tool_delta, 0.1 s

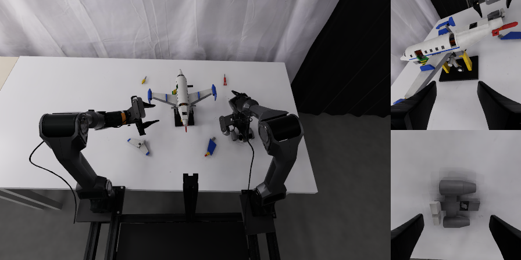R 232 863 493, 26 97 3, -12 0 99, 97. L -159 793 527, 78 44 44, 25 43 -87, 60. Camera 918, 2 87 49, 100 -2 0

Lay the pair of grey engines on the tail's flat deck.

R501500512500500500501 L500500500500500500501
